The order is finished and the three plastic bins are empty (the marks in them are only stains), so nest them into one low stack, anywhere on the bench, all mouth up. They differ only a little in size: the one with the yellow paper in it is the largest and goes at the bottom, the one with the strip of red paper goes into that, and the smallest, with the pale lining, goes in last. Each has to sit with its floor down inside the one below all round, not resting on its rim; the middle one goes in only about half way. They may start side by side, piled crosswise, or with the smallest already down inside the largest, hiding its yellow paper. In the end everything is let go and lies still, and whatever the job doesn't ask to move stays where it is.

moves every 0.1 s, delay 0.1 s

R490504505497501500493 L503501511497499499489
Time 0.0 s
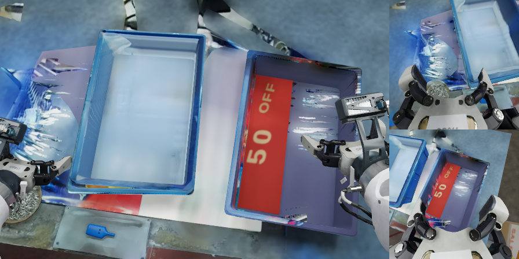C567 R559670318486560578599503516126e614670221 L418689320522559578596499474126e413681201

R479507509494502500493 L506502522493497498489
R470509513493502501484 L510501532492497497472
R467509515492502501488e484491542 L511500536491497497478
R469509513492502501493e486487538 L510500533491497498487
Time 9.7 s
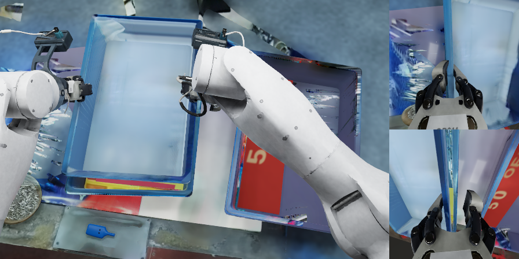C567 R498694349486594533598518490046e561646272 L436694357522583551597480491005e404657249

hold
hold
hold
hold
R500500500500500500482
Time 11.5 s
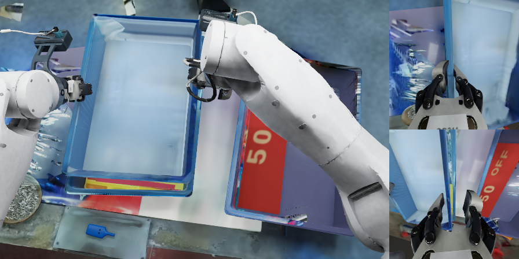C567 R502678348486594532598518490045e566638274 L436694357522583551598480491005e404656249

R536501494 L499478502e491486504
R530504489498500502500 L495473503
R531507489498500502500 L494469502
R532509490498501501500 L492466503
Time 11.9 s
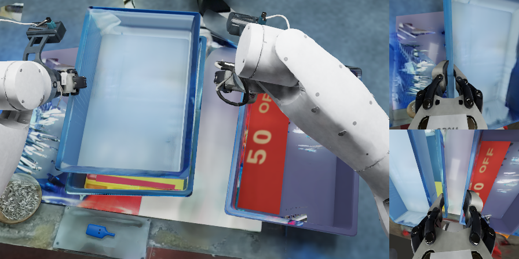C567 R516678345486594531598518488045e579639271 L434686357522584550597479491005e401652251

R531509489498501501500 L490464504
R532508488498501502500 L488464504e490476508
R532508489e533497488 L487466505e490474507
R531508489498500501500e532493487 L483468505500500502496
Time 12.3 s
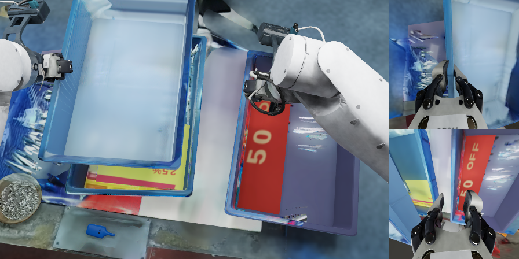C567 R529681340485594530597520486045e591642266 L431672359523583551597479491005e399645253

R536507491498501500500 L484470504
R533507491 L485469505
R532508490498501501500 L484469504e494473506
R532509489e526495483 L484468504e493470505
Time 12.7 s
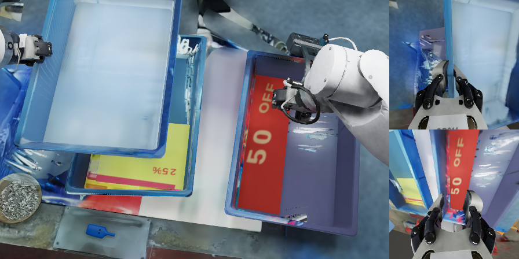C567 R542684336485595528597520484045e602640260 L425661360522584550597480491005e397637256

R532508490498501501500e526492482 L481469505
R535507491 L487477503499500501496
R534507491499501501500 L491482502
R532508490 L494486502e497482502
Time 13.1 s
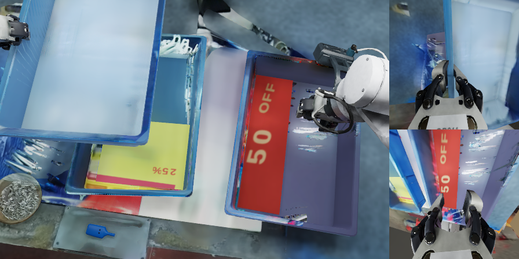C567 R557687332484595526596521483045e612639252 L418649362522584550598480491005e395628258

R532508490498501501500 L497492502e495484499
R533508490498501502500e519492481 L496497501
R533508490498501502500e518491481 L498501499
R533507491
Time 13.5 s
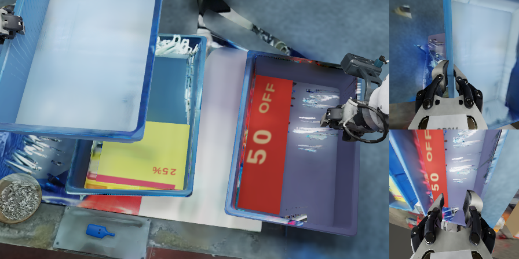C567 R571691328482595524595523481045e619638244 L418648362522584550598480491005e395623258

R526506492498501500500 Le495491497
R520506493 Le494489496
R516505494 L497500500
R512504495
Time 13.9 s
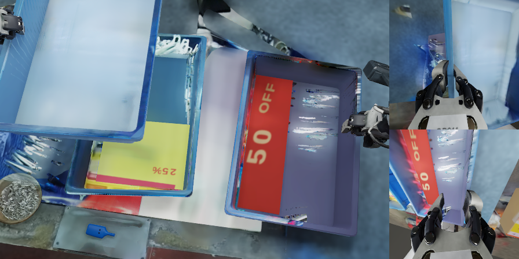C567 R579692325482596523595523480045e623637239 L417647362521584550598481491005e394622257

R510503496499501501500
R509503497
R509503497e504493495 Le495489497
R507502497e504492496 Le495488496
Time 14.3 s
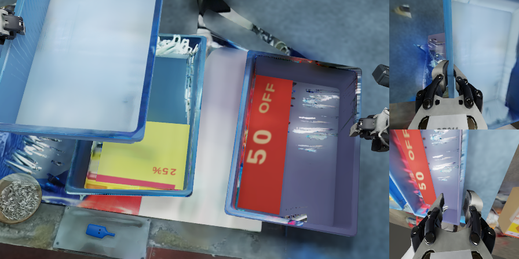C567 R583694324481596523595524479045e624636236 L419647362523584550597479490005e393621257

R507501498 L496500500
R506501498
R506502498499500501500
R504501498
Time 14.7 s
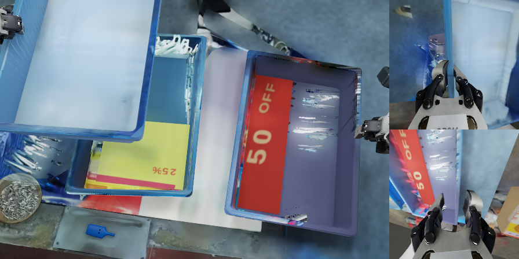C567 R585694323482596523595523479045e625635235 L418647362521584550598481491005e392619257

R502501498 Le497492497
Le497493497
L497500499
hold
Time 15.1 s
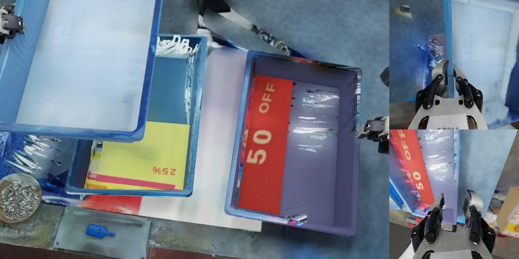C567 R586694323481596523595524479045e625635235 L418647363521584550598481491005e392617256

hold
hold
hold
hold
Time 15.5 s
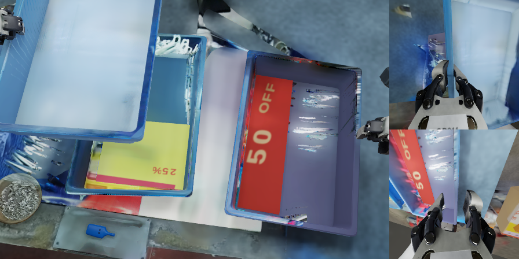C567 R586694323481596522595524479045e625635235 L418648362522584550598480491005e392617256

hold
hold
R497511500
R494522500
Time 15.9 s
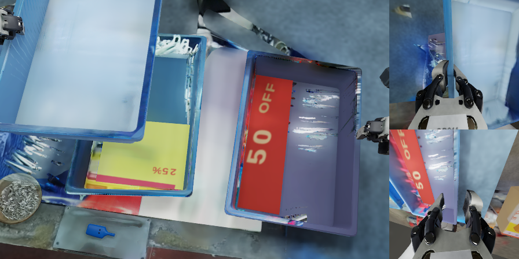C567 R586695323481596522595524479045e625635235 L418648362522584550598480491005e392617256

R494527500
R495524500
R497519500
R497515500
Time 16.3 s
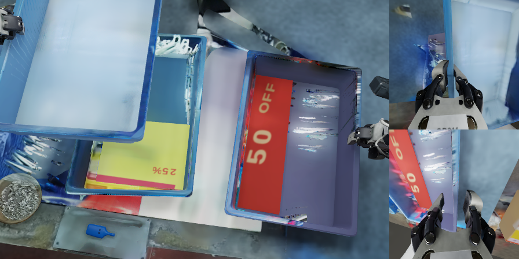C567 R584704323481596522595524479045e624637235 L418648362522584550598480491005e392617256

R498508500
R498507501
R498507501
R498508500
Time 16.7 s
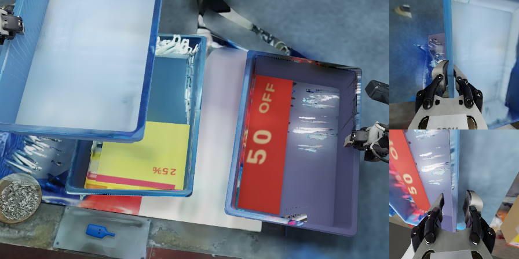C567 R584708323481596522595524479045e624639236 L418647362522584550598480491005e392617256

R498508501
R498508501
R498508501
R498506501
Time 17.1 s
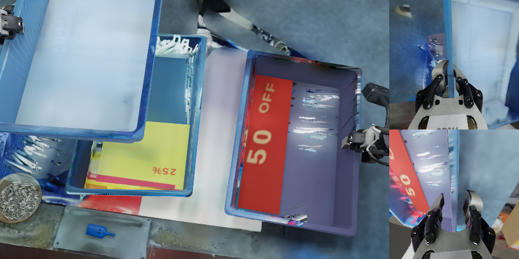C567 R584710323481596522595524479045e624639236 L418647362522584550598480491005e392617256

R498503500500500500460
R499501500500500500460
R499500501500500500468
R499500501500500500488
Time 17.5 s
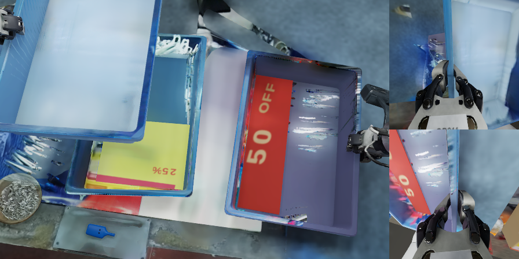C567 R583711323480596522595524479004e623640236 L418647362522584550598480491005e392617256

hold
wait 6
R501489501
R501477501
R497460503
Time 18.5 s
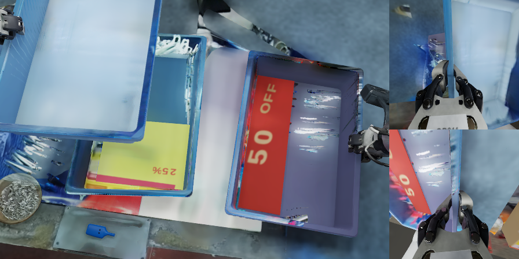C567 R583710322481596520595523478004e623639237 L418647362522584550598480491005e392617256

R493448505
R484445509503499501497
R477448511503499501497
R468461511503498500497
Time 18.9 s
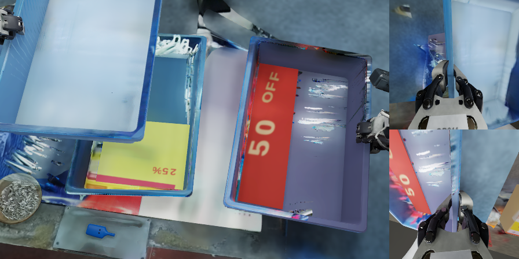C567 R579691323481596520595523478004e623634239 L418647362522584550598480491005e392617256

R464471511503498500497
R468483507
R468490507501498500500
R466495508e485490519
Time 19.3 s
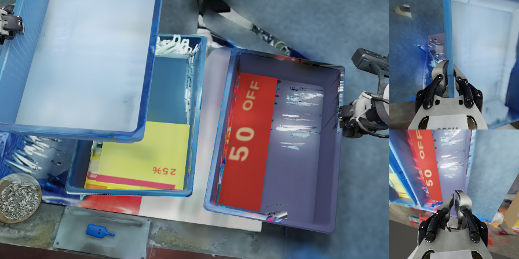C567 R567683327481596522595524480000e619632245 L418647362522584550598480491005e392617256

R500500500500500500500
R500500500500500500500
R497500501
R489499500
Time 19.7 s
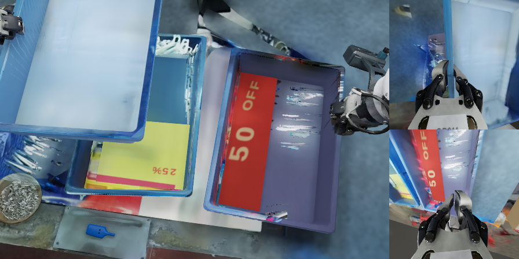C567 R562683328480596521595525481000e618630247 L418647362522584550598480491005e392617256

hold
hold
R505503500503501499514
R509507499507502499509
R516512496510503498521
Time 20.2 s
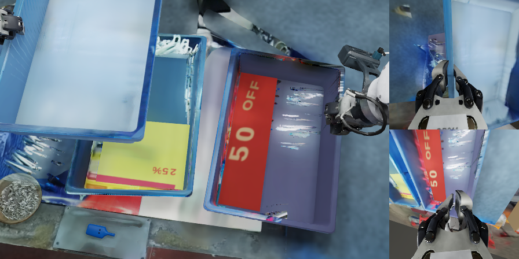C567 R564684328481595526595524480010e619631246 L418647362522584550598480491005e392617256

R517514495511504497514
R512511495508503498510
R508508495506501499517
R509507497506502499516
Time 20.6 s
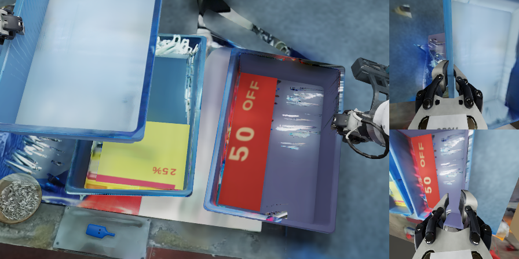C567 R569688327486591538595523479026e623634238 L418647362522584550598480491005e392617256

R509507496506502499509
R506506496505501499500
R505505497504501499500
R503503498
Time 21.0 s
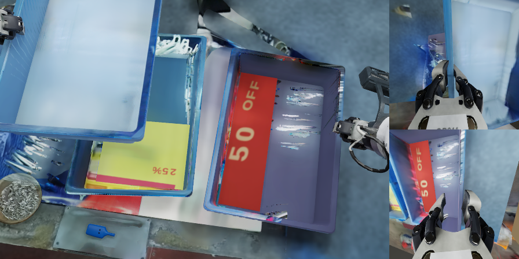C567 R573691326489588546595523478038e626636233 L418647362522584550598480491005e392617256

R503502499502500499507
R504502500503501499507
R505503499503501499505
R504503498503501500500
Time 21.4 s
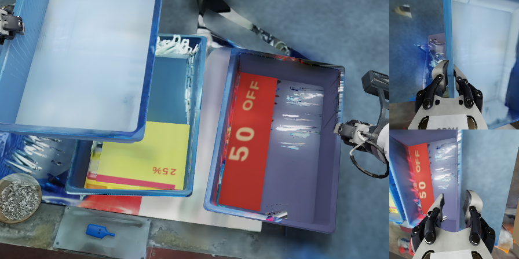C567 R574692326491587549595523478045e627636231 L418647362522584550598480491005e392617256

R501502499
hold
hold
hold
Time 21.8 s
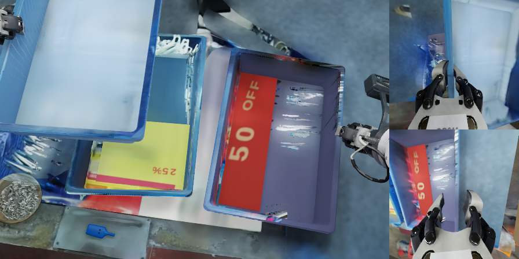C567 R575693325491586550595523477045e627636229 L418647362522584550598480491005e392617256

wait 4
R499511500
R497522500
R497528499
R497525499
R498520499
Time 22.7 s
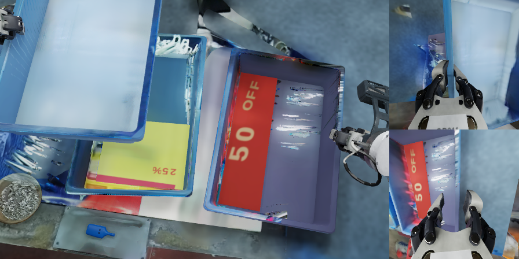C567 R574699326491585551595523478045e627638230 L418647362522584550598480491006e392617256

R498516499
R500510499
R500508500
R500508501
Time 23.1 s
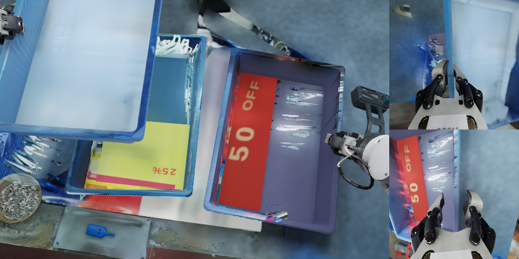C567 R573704326491585551595523478045e626640231 L418647362522584550598480491006e392617256

R499510500
R499509499
R499509499
R500509500
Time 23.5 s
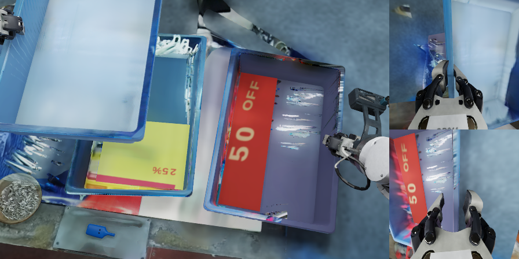C567 R573707326491585551595523478046e626641231 L418647362522584550598480491006e392617256

R500507500
R500504499499499500460
R500502499499499500460
R501501500500500499468
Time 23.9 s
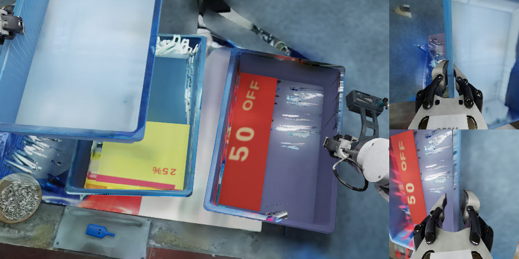C567 R573709326490586550595524479023e625641231 L418647362522584550598480491006e392617256

R502500501500500499488
hold
hold
hold
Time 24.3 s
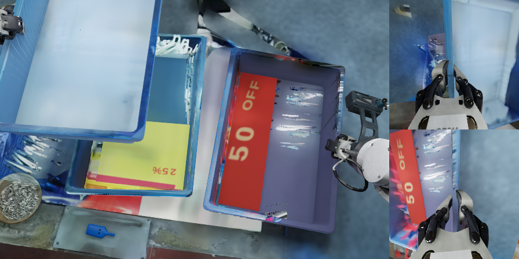C567 R573709325490586550595523479004e625641231 L418647362522584550598480491006e392617256

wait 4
R500494501
R500488500
R499479501
R498473501
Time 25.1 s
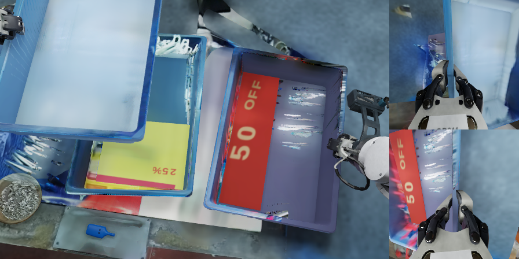C567 R573707325491587549595522478004e626641231 L418647362522584550598480491006e392617256

R497479503
R497489503
R498496501
R497497500
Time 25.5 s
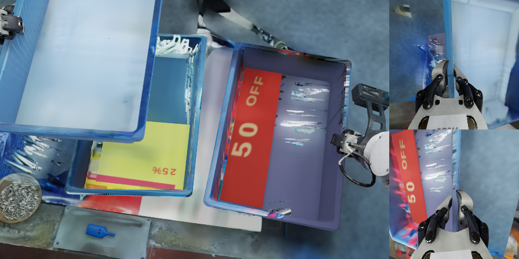C567 R573702325491587549595522478004e626639231 L418647362522584550598480491006e392617256

R497497500
R498497501
R499497501
R499498501
hold
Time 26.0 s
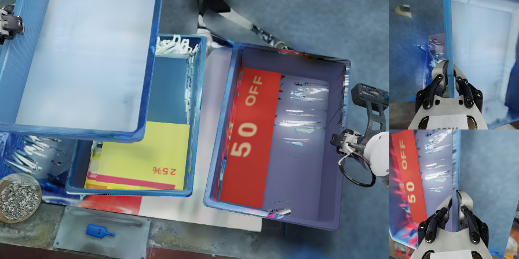C567 R573702325491586550595523478004e626639231 L418647362522584550598480491006e392617256

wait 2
R500488500
R500477500
R498461502
R496452502
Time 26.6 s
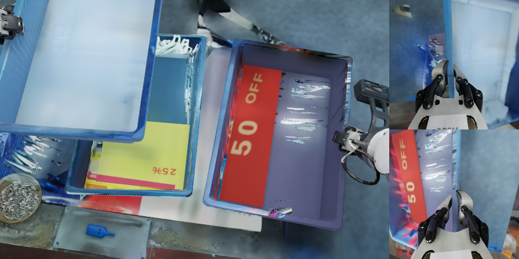C567 R573696325491587549595523478004e626637232 L418647362522584550598480491006e392617256

R483453506
R472459509502499500497
R463476508
R464490509501498500497
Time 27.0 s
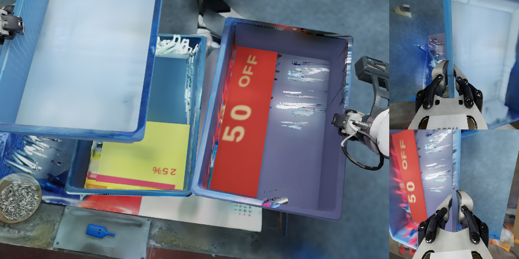C567 R564679327489586550595524480004e624632237 L418647362522584550598480491006e392617256

R474497508e485455523
R476497510501499497497
R472499510
R471501508
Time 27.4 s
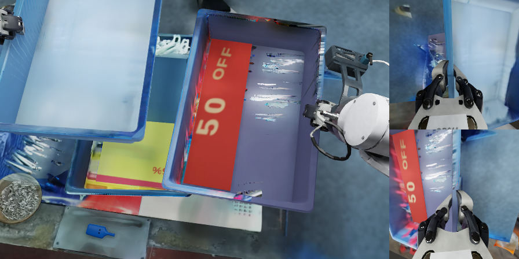C567 R551677331488586550595524482004e618618247 L418647362522584550598480491006e392617256

R472501508500499499497
R470501510
R470501508500498499497
R470500509
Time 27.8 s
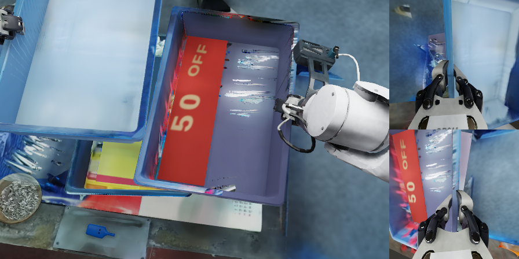C567 R538677334487586550596524483004e609612256 L418647362522584550598480491006e392617256

R468501510
R470502509500499500497
R471501509
R468502509500499500497
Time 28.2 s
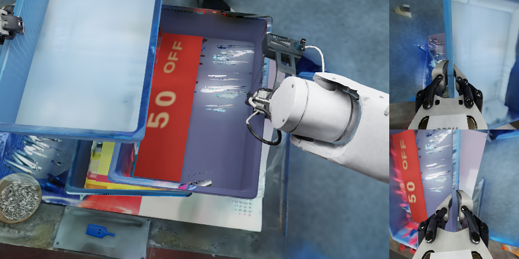C567 R525677338487586550596524485004e599609263 L418647362522584550598480491006e392617256

R467501508
R468501508500499500497e468490511
R467501510e466489509
R471499511501499499497
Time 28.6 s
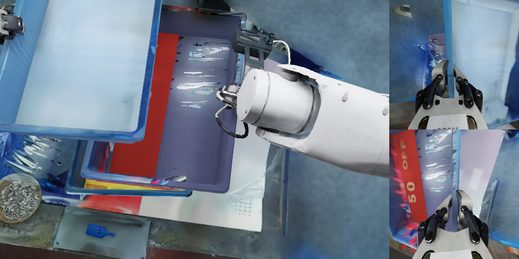C567 R510678341485586549596524487004e586608269 L418647362522584550598480491006e392617256

R475501511
R478505508500499500497
R480506505e476493502
R484504505e478489500
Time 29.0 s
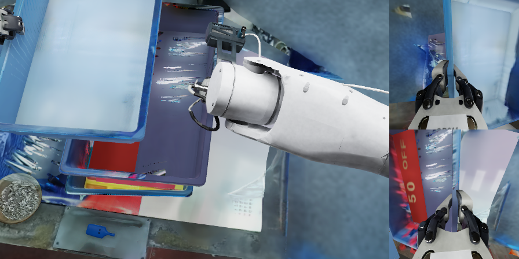C567 R501678344484586549596524489004e577607272 L418647362522584550598480491006e392617256

R491501507
R496500507
R497503505
R497507503e489490498
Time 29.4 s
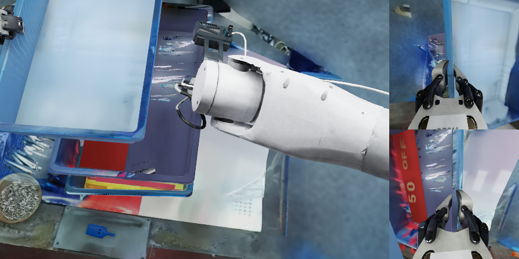C567 R496679346484585550596524489004e570604272 L418647362522584550598480491006e392617256

R497508502e487488497
R500505505
R501504507
R499505505501500500497
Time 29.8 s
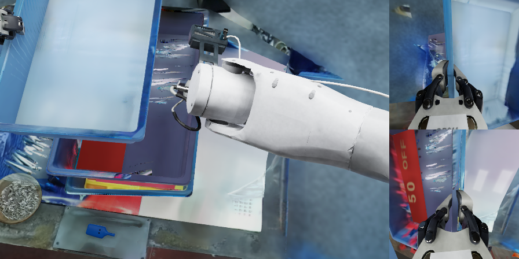C567 R494681346484586549596524489004e566602272 L418647362522584550598480491006e392617256

R499505502e491492497
R501503502e492491497
R504498505
R503499504
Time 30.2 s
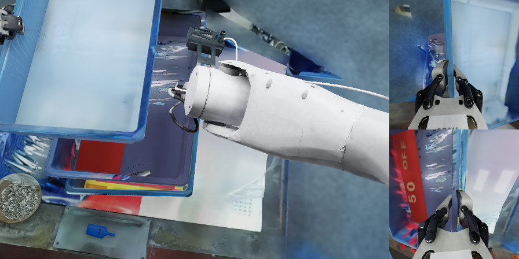C567 R493683346484586549596524490004e564600271 L418647362522584550598480491006e392617256

R502500503
R502499503
R501499503
hold
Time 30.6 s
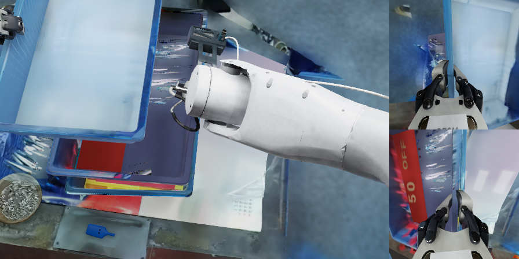C567 R494683346484585550596524489004e564600271 L418647362522584550598480491006e392617256

hold
hold
hold
R500510499
R501519499
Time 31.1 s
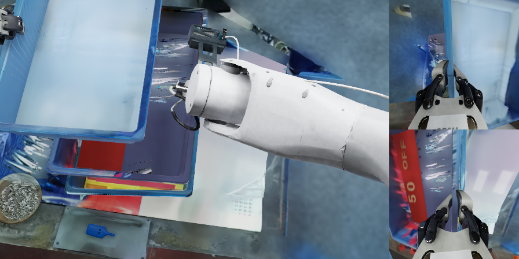C567 R494683347484585550596524490004e564601271 L418647362522584550598480491006e392617256

R502527499
R501526498499499500497
R501518499
R500514500e494502500
